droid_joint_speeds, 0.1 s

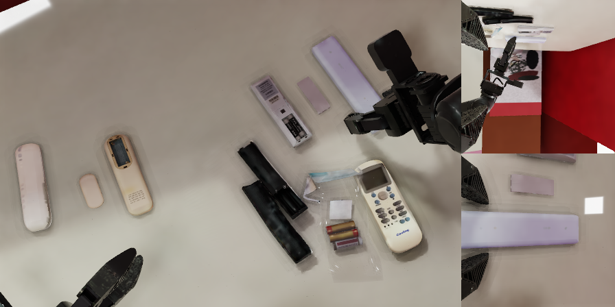R joints -13 -42 25 -81 -47 51 -3, 442 -364 6, 40 7 -91, 18 -98 0, 66. L joints 6 47 -30 -90 104 34 -38, 323 79 191, 43 -91 0, 0 0 100, 73. Camera 154 16 1181, 25 -10 -96, -38 -92 0

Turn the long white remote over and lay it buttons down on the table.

[0.03, -0.05, -0.04, -0.07, -0.03, 0.01, -0.02, 0.30, 0.00, 0.00, 0.00, 0.00, 0.00, 0.00, 0.00, 0.22]
